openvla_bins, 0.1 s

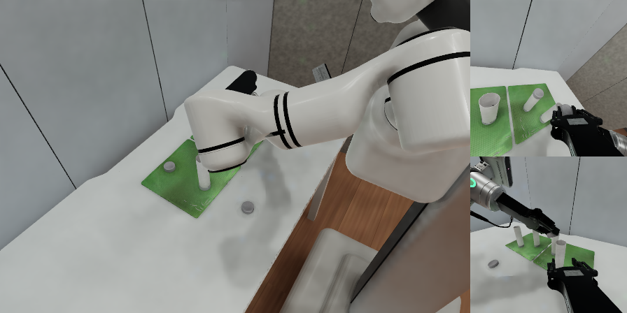R 113 -123 1005, -91 30 29, -2 -73 68, 52. L 65 -147 931, -4 -21 98, 74 -66 -11, 34. Camera 747, 0 -68 -73

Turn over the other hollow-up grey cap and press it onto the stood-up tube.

128 128 128 128 128 128 219 127 128 128 127 119 172 95
